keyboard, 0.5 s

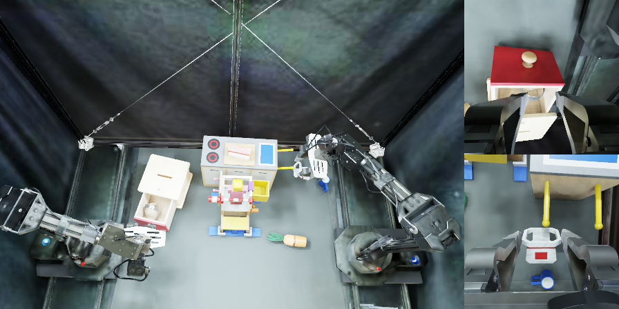R 251 1052 470, -32 95 3, 0 -3 100, 47. L -266 1103 276, -17 87 46, -98 -18 -1, 30. Camera 1245, 2 90 44, 100 -2 0

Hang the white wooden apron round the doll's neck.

R> d8 r5 s4 i5 q18 l8 x45 L> a1 r4 w22 k4 q18 l6 x2
